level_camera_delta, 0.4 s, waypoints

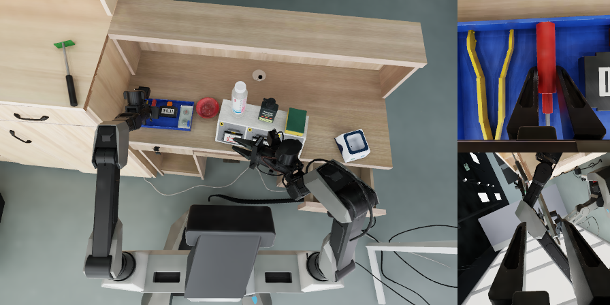R 34 755 292, -86 17 47, -2 92 -38, 32. L -317 1001 548, 8 77 64, 99 0 -12, 16. Camera 1018, 1 94 33, 100 -1 0

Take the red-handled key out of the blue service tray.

R500500500500500500501 L509461488498501495484
